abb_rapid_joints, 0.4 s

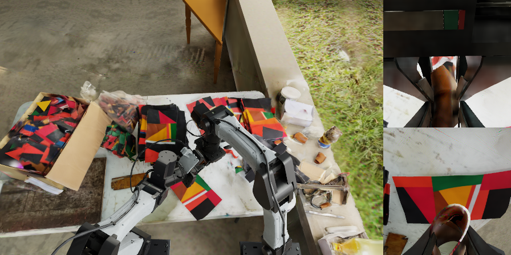R joints 34 114 104 -82 -9 86, 291 2 143, -11 12 -99, -79 -62 1, 24. L joints -25 64 26 10 24 12, 274 25 147, 56 -71 -43, -79 -62 0, 25. Camera -122 45 970, 56 1 -83, 2 -100 0
T_ROB_R: MoveAbsJ [34.3,113.6,104.1,-81.8,-9.3,86.1], vmax, fine, tool0;
T_ROB_R: g_MoveTo 23.9;
T_ROB_L: MoveAbsJ [-25.5,64.1,25.9,10.1,24.0,11.9], vmax, fine, tool0;
T_ROB_L: g_MoveTo 24.6;

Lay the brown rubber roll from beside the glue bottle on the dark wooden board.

T_ROB_R: g_MoveTo 18.3;
T_ROB_L: g_MoveTo 17.1;
